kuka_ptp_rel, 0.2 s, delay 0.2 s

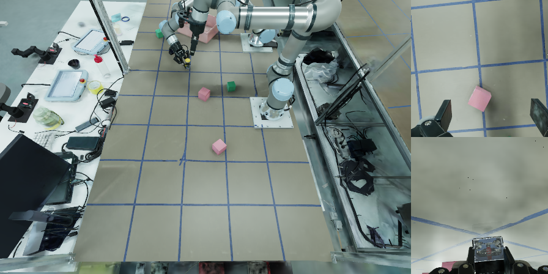R joints 94 -44 75 -84 -52 40, 573 -34 38, -52 59 -62, -75 -66 2, 34. L joints -93 -87 -96 -75 91 2, 512 218 349, 21 1 -98, -7 -100 -2, 88. Camera 459 1128 1013, -2 -49 -87, -100 0 3

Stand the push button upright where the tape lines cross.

R: PTP_REL {A1 -0.04, A2 0.03, A3 -0.06, A4 0.11, A5 0.03, A6 0.00}
R: GRIP(0.1)
